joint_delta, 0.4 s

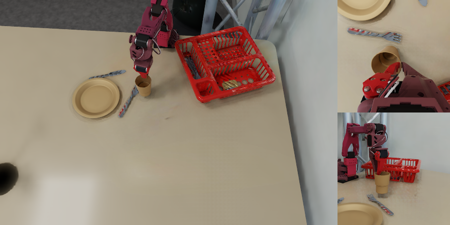R joints 14 15 -18 87 1, 231 -69 84, 6 -3 -100, -96 29 -7, 2. Camera 694 11 740, -45 0 -89, 0 100 0

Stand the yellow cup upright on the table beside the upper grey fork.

R478512545445500498
